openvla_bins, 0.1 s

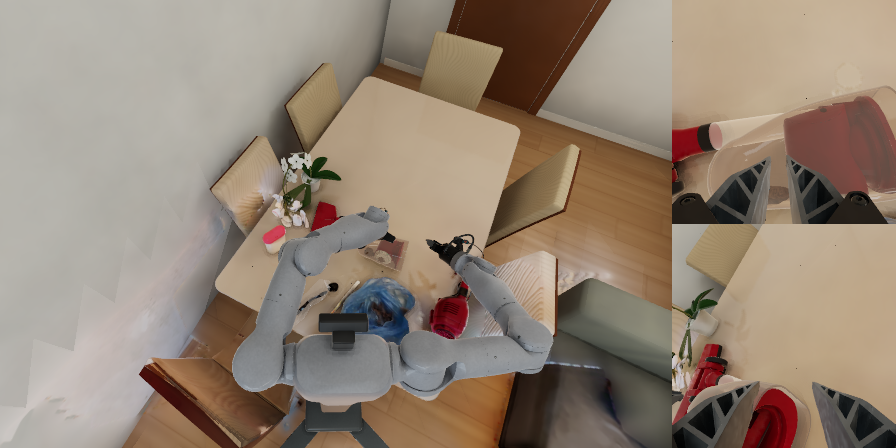R 370 71 1399, -43 -37 83, 77 32 54, 35. L 167 50 1420, 17 19 97, 86 46 -24, 10. Camera 1389, 2 -50 -86

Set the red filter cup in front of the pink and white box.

123 135 130 119 109 138 103 128 128 128 128 128 128 31
